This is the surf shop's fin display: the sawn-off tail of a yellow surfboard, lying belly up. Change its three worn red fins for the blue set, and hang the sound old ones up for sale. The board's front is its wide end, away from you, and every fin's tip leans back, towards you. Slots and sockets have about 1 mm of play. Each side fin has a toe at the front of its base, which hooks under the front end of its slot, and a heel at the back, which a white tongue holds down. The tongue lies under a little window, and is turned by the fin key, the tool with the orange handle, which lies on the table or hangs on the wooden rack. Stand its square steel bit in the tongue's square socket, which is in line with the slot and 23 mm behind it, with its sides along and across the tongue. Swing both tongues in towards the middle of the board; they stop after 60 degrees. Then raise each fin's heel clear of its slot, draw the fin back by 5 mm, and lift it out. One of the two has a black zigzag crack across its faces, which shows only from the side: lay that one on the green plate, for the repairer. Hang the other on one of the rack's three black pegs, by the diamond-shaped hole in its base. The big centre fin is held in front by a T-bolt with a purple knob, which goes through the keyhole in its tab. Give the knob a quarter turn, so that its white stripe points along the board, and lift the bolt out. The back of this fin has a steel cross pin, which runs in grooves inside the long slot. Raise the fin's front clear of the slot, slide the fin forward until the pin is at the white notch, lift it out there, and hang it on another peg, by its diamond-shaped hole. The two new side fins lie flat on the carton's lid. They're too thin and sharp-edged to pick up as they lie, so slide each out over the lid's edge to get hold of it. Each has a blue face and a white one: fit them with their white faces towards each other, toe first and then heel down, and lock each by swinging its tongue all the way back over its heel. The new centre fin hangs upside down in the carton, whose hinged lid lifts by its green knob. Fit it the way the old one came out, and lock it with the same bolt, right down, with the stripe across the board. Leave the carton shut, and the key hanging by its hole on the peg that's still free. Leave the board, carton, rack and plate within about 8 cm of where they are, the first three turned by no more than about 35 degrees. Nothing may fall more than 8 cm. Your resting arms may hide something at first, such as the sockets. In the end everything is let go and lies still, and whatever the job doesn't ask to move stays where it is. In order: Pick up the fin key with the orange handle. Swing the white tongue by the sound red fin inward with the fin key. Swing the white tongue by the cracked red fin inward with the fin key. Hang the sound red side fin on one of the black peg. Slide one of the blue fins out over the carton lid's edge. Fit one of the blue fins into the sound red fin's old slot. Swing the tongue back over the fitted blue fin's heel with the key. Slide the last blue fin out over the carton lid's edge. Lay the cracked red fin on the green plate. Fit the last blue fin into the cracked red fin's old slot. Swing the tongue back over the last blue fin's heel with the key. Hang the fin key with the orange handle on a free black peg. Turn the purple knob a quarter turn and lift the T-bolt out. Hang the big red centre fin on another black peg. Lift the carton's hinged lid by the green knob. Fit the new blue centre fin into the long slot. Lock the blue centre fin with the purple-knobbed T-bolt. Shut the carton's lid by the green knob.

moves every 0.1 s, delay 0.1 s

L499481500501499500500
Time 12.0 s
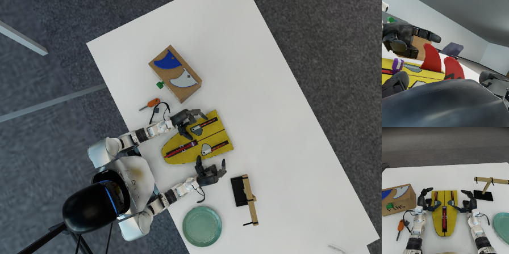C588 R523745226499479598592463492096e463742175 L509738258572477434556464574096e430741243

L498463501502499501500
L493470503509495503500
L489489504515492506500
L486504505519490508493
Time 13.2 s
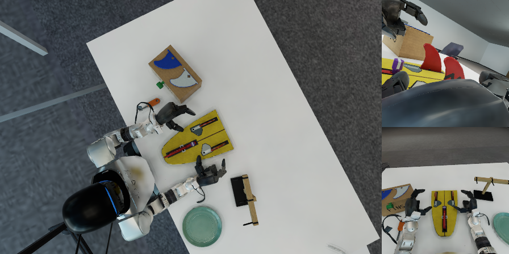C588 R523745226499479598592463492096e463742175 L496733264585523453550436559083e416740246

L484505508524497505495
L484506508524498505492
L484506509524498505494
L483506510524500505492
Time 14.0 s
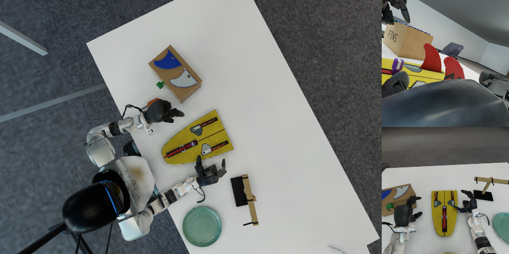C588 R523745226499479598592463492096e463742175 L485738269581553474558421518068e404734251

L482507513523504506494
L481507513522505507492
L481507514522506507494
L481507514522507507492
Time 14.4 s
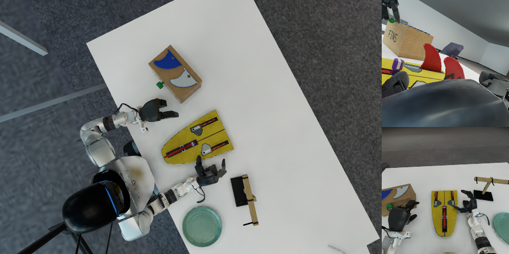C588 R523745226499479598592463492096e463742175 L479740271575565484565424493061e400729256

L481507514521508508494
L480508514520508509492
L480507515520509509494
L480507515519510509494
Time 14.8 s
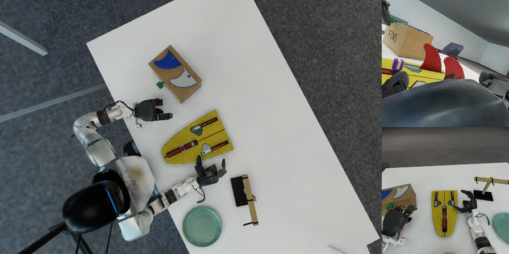C588 R523745226499479598592463492096e463742175 L473743273566574491569435468054e396723260

L480506516518510510500
L480507516517511510500
L481506516517511510500
L481506516516512511500
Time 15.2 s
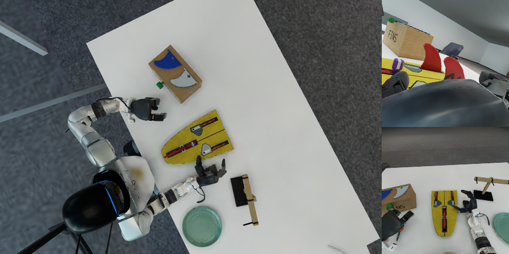C588 R523745226499479598592463492096e463742175 L467745276556583498568452445050e395716265

L480506516515512512500
L480506517515512513500
L481506517514512513500
L487503514510507508500
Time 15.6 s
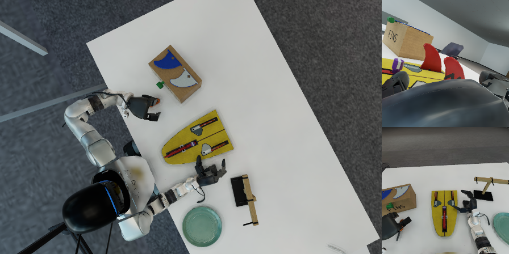C588 R523745226499479598592463492096e463742175 L460748279543590503563472427050e395709269

L488502513508506508500
L489502511507506508500
L488503512508507509500
L492502510506504506500
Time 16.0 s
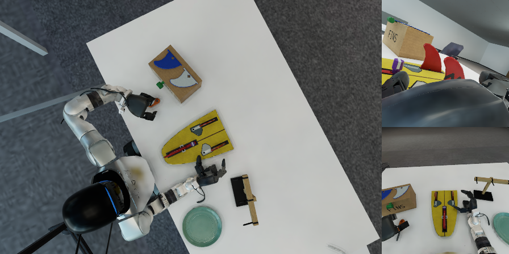C588 R523745226499479598592463492096e463742175 L456750281534594507556485419050e397705272

L494501510505503505500
L494500511505503505500
L493500511505504506500
L492501511506504506500
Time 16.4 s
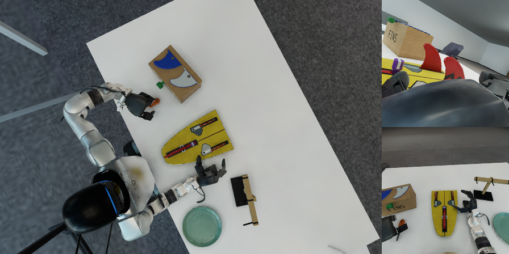C588 R523745226499479598592463492096e463742175 L454751282528596508552492415050e398703273

L492501511505504506500
L495500510504502504500
L497499509503500502500
L499498507
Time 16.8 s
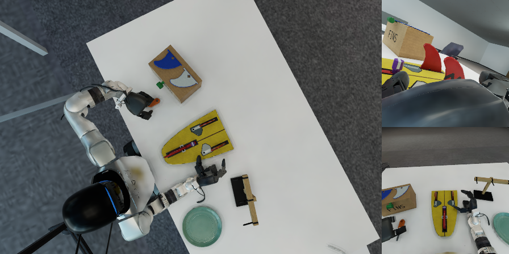C588 R523745226499479598592463492096e463742175 L452752283523597510547498412050e399701274

L500497508503499500500
L500497508503498500500
L500497507503498500500
L500497507
L501496508
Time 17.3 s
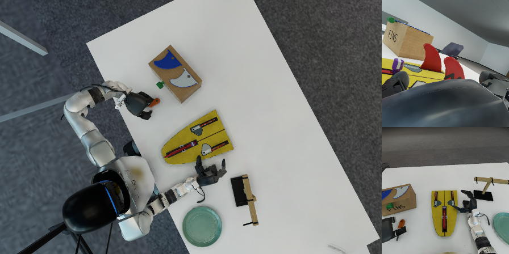C588 R523745226499479598592463492096e463742175 L452752283522597510547499412050e399701274

L502495508502498499500
L501495508
L501496508
L501496508502498499500
L501496508502498499500
L501496508
L501496508502498499500
L502496506
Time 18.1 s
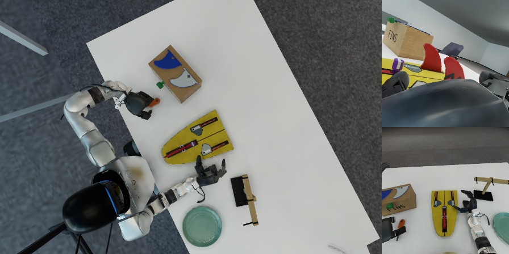C588 R523745226499479598592463492096e463742175 L451752284521597510547499412050e399701274

L502496506
L502496505
L502496505
L501496505
L501497505
L501497505
L501497505
L501497505
L501497505
L501497505
L501497505
L501497504
L501498502
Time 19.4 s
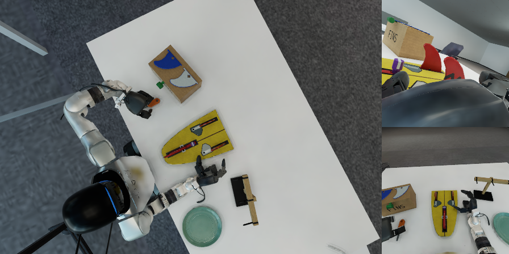C588 R523745226499479598592463492096e463742175 L452751285522597512548500412050e399701274

hold
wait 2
L502506502
L504511503
L503516503500500501494
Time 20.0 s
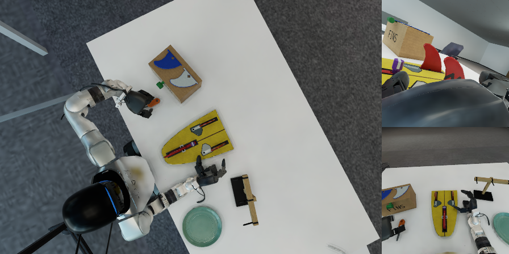C588 R523745226499479598592463492096e463742175 L453751286524596512548499412050e400701275

L499517502500500502494
L499515501500501502495
L499510501
L499509500
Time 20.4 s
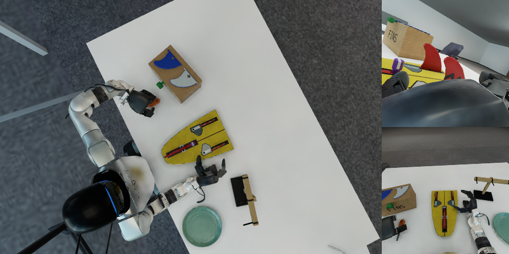C588 R523745226499479598592463492096e463742175 L454755287523596512548499412045e402705275

L499510500
L500508499
L500508500
L500509500
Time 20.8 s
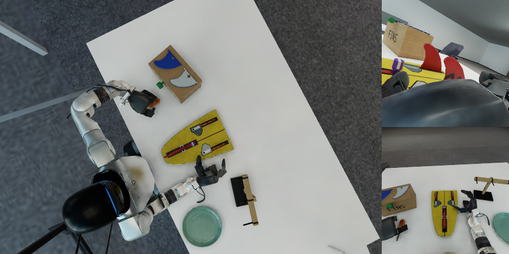C588 R523745226499479598592463492096e463742175 L454758287523597512548499412045e403707275

L501507500e504499503
L499505500e503496502
L499502499
L500502498499500500460
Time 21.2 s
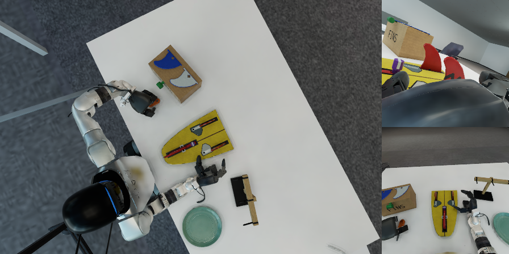C588 R523745226499479598592463492096e463742175 L454759287522597513548500412045e404707276

L500501499500500500460
L500501498500500500468
L500501499500500500482
L500501499500500500482
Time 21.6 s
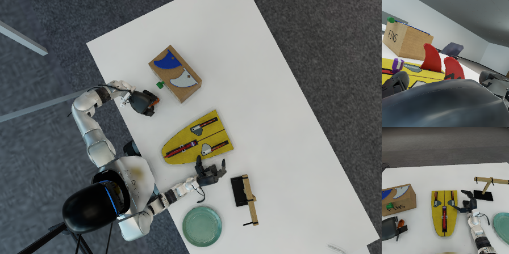C588 R523745226499479598592463492096e463742175 L454760287523597513548500412022e404706276

L500501499500500501482
hold
hold
hold
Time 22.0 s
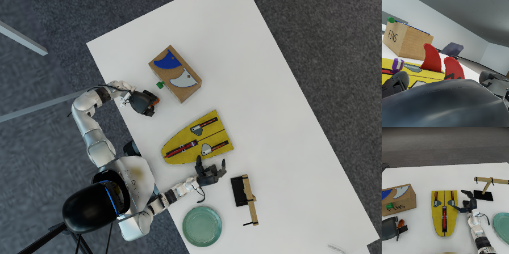C588 R523745226499479598592463492096e463742175 L454760287523597513548500412022e404706276

hold
R501485498 L500496499
R502470495 L500491499
R503461494500499499500 L500487500
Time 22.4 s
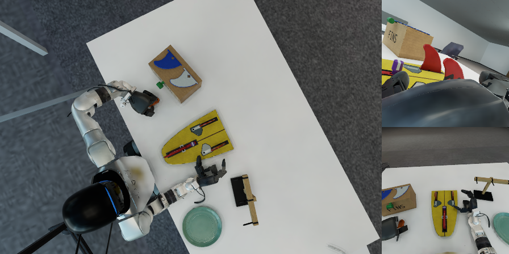C588 R523743226499479598592463493096e463742175 L454759287522597513548501412022e403705276

R501457496499493494492 L502473501
R497456498496488490492 L502462501
R495456500495484488487 L512460490504504494490
R495455501496483486490 L524465479509508489490
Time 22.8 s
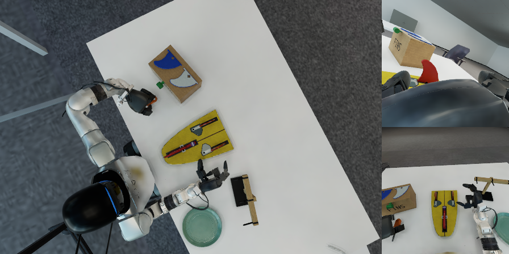C588 R523730224489484598590456503091e464742171 L453751287520597513548503412022e402699276

R496461500497484487486 L531470472513511486490
R497465499497485488490 L533472472515512486490
R498474499498489491493 L524479480511509489490
R498476498498489491490 L522481480511509490490
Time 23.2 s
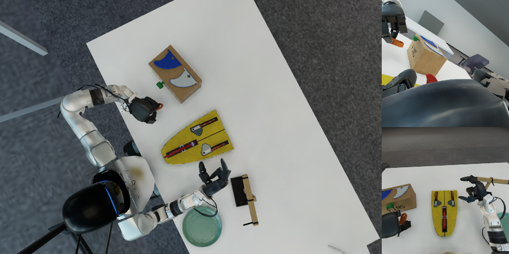C588 R521718225467493594580444523078e472740168 L461742278533592522537509408022e401694275

R498475498498488490491 L522482478513509491490
R499478498499491491494 L519485481511508492490
R500480498499490491490 L519485479511509492490
R499480497498488489491 L520485477512510492490
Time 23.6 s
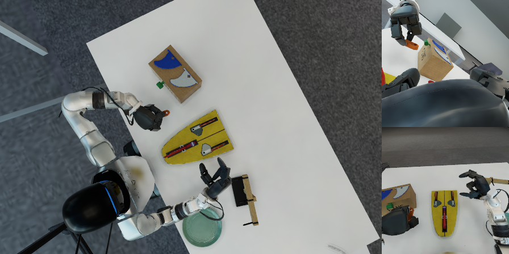C588 R519712226454500589569438536069e478736167 L469736271544585530529518406022e402693276

R501481497498491490493 L516487480510508493490
R500483497498490491490 L515489479510508493490
R499483497498489490492 L518488477511509493490
R501484497499491491494 L516489479509508494490
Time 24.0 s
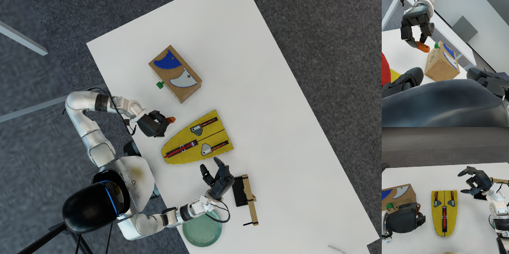C588 R518707226442510581556432548058e484733167 L476730263556575535521528407022e406694278

R500486497499490491490 L513494478509507496490
R499487497498488490491 L515493477511508495490
R500488497499490491494 L514491480510508495490
R499490497499490491500 L513494480510508496490
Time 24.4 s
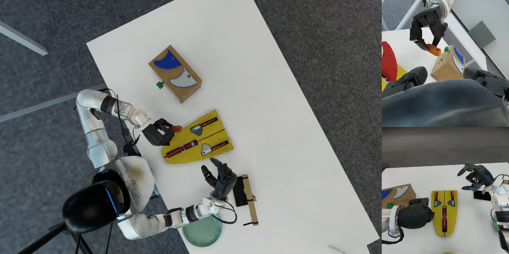C588 R517704226433520572541429558048e489728168 L483724255567564538515538409022e413698281

R498490498498488489500 L517491478512508495490
R499490498499490491500 L516491480510508494490
R500492498498490491500 L514493481511507496490
R499493497498488490500 L518491480512508494490
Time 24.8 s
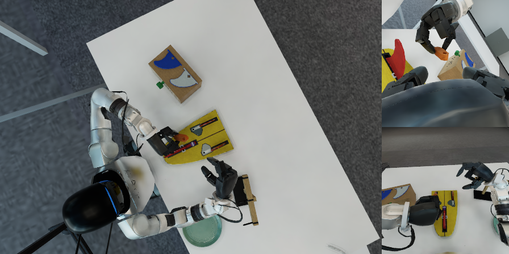C588 R515703226427530561525428565048e493724170 L488720248575554538509548413022e424702282

R500492498499490491500 L517489481510508494490
R500496497500490491500 L516493483510507495490
R499498498499490491500 L517490485510505494490
R499498499500490491500 L518488482510507493490
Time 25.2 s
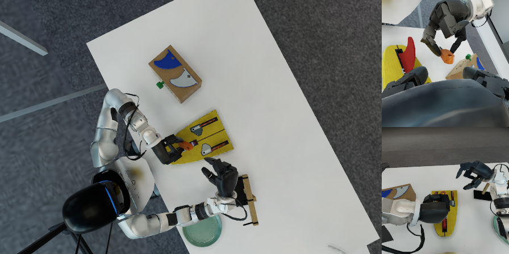C588 R514704225423541549508430571048e496720173 L494716240583544535504558419022e435702282

R500497499501494494500 L512494491507503496490
R501494499502497497500 L511494493506503496490
R501492499503499499500 L511493493505503496490
R501490500503500499500 L512491491505503495490
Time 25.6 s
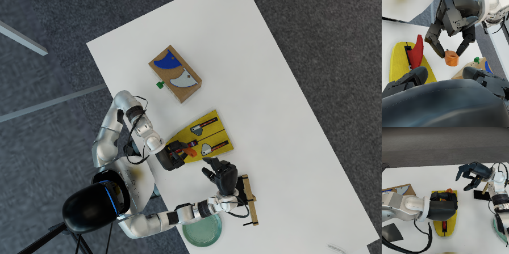C588 R514706225422547542499432573048e497717176 L497714236587537533501565424022e443701280

R501490500503500499500 L510493493504502496490
R501490500503500499500 L509493494504502496490
R501490500503500499500 L509493495504502496490
R501490500503500499500 L509493495504502496490
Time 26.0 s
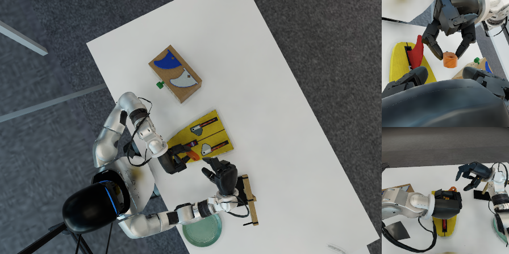C588 R514706225422547542498432573048e497717176 L500712233589533532500568427022e447700278

R502490500503500499500 L509493494503502496490
R502490500503500499500 L508493495502502496490
R502491500503500499500 L506494497501501497490
R501491500503500499500 L504495499
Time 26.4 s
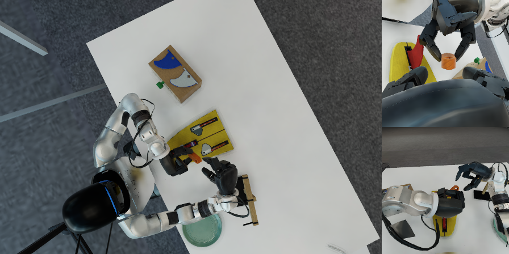C588 R514705225422547542498432573048e497717176 L502711232590531530500570429022e450699277

R501490500504500499500 L503495499
R501490500504500499500 L503496498
R501490500503500499500 L503496498
R501490500503501499500 L503496499
R502490500503501499500 L503495499
R502491500503500499500 L503495499
